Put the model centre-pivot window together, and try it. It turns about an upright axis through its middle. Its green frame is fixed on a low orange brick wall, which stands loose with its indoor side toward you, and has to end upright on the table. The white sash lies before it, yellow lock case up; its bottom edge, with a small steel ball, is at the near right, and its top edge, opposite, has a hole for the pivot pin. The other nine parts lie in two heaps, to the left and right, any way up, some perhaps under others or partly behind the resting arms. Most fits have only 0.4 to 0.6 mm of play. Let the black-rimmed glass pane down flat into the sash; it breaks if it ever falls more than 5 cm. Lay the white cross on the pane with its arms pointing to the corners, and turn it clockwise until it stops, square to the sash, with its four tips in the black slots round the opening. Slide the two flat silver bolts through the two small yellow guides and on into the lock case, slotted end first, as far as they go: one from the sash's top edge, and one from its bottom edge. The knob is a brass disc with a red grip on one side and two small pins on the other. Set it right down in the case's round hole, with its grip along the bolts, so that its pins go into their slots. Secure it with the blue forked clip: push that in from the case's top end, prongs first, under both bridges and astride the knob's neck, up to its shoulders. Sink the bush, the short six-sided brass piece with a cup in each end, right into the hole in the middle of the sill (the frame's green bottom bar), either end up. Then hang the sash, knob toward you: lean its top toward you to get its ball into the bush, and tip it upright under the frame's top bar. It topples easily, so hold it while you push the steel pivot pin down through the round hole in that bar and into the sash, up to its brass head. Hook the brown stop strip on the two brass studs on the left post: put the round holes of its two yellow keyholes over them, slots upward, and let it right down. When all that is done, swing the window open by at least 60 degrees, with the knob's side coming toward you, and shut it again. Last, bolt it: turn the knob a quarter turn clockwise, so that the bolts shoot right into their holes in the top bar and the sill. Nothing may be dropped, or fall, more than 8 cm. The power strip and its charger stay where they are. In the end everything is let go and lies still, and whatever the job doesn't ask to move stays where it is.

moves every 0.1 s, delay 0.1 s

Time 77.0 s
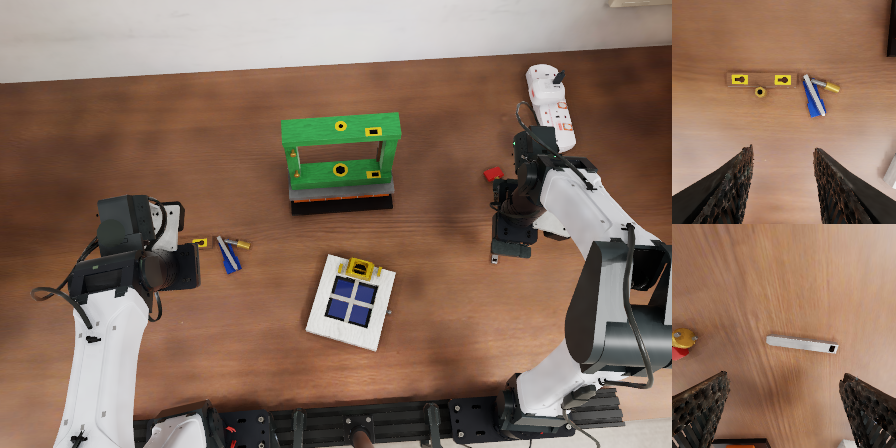C569 R576716331500600506488506401089 L435694308498594535600500507048

R502515490495502501500
R501508495
R500503498
hold
hold
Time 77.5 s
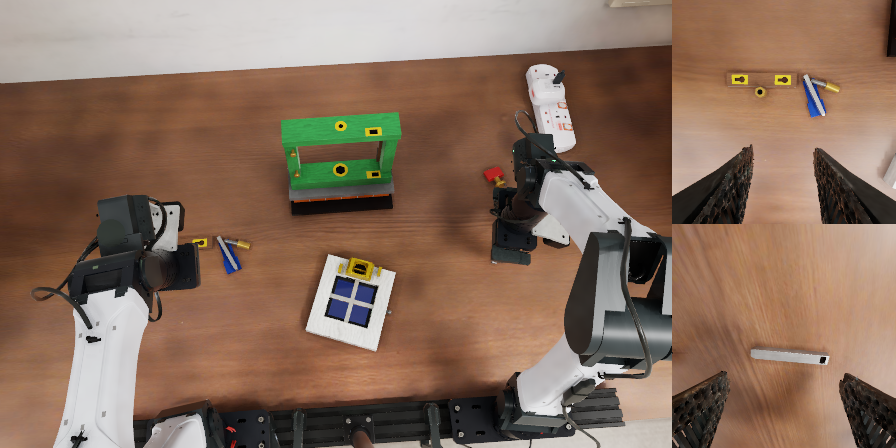C569 R577719328500600501486501401089 L435694308498594535600500507048

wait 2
R501504498500505500500
R502507495499510500500
R502511495499509500500
R501511497499507500500
R500511498499504500500
R500506498
